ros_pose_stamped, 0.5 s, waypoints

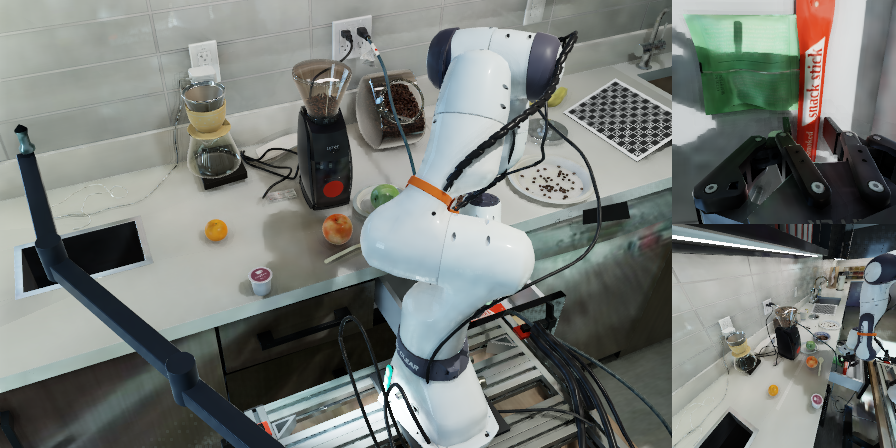R 228 -248 -143, 0 0 -100, -100 5 0, 39. Camera -576 432 966, 71 -31 -64, -41 -91 0
pose: {position: {x: 0.2284, y: -0.2477, z: -0.1435}, orientation: {x: 0.688, y: -0.726, z: -0.001, w: 0.001}}
gripper: {position: 0.0387}

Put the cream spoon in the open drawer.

pose: {position: {x: 0.2449, y: -0.2222, z: 0.0343}, orientation: {x: 0.692, y: -0.722, z: 0.000, w: -0.004}}
gripper: {position: 0.0267}
